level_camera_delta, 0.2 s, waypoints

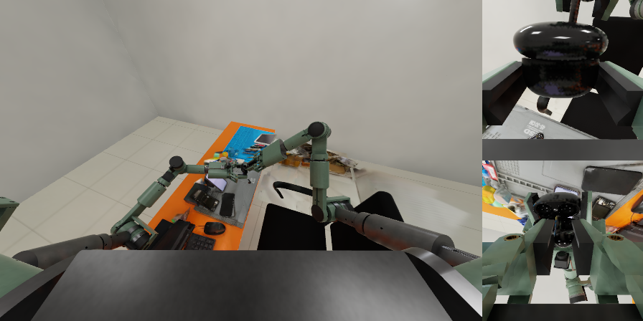R 42 513 444, -66 74 14, -7 13 -99, 16. L 19 574 460, 98 17 8, 8 -2 -100, 60. Base. Camera 753, 0 73 69, 100 1 0

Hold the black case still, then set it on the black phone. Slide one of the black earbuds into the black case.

R495517500501499500493 L500499500500500500493 B500500500
